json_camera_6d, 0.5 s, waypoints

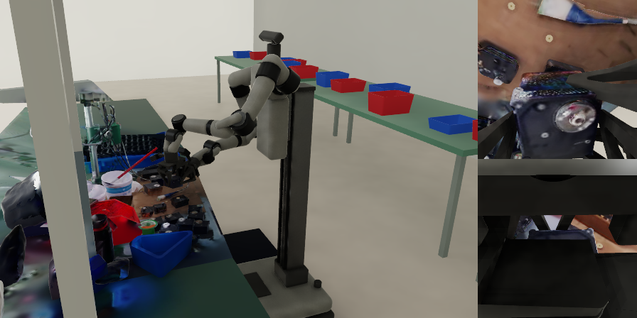R -265 91 1816, -54 59 -60, -82 -20 54, 58. L -272 89 1798, 5 92 39, 56 -34 75, 72. Base. Camera 814, 0 -94 -34
{"right": {"position": [-0.265, 0.091, 1.816], "rotation": [-0.198, -0.782, -0.592, -0.817, -0.201, 0.540], "gripper": 0.058}, "left": {"position": [-0.272, 0.089, 1.798], "rotation": [-0.824, -0.183, 0.536, 0.565, -0.343, 0.751], "gripper": 0.072}, "base": [0.000, 0.000, 0.000]}

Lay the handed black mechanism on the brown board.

{"right": {"position": [-0.268, 0.106, 1.835], "rotation": [-0.200, -0.781, -0.592, -0.813, -0.204, 0.545], "gripper": 0.018}, "left": {"position": [-0.273, 0.058, 1.763], "rotation": [-0.796, -0.210, 0.568, 0.604, -0.331, 0.725], "gripper": 0.082}, "base": [0.000, 0.000, 0.000]}
